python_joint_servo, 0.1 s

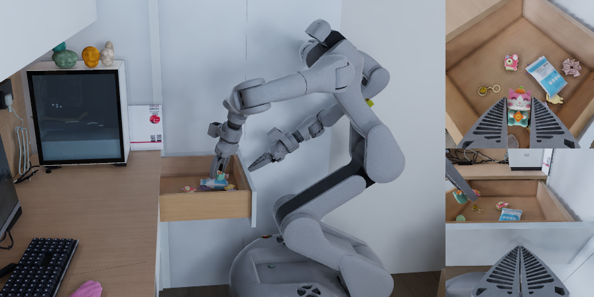R joints -132 2 3 -138 1 -1 3, 221 -243 -54, 82 0 -57, -1 -100 -1, 0. L joints -34 28 106 -119 -131 30 58, 392 -87 -4, 26 -25 -93, -69 -72 0, 47. Camera 561 1720 768, -10 -93 -34, -99 11 0
right.servo_j([-2.305, 0.039, 0.049, -2.409, 0.015, -0.013, 0.060])
right.gripper.move(0.000)
left.servo_j([-0.598, 0.490, 1.858, -2.070, -2.288, 0.521, 1.016])
left.gripper.move(0.047)

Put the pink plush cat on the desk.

left.servo_j([-0.706, 0.531, 1.859, -1.961, -2.300, 0.646, 0.876])
left.gripper.move(0.001)
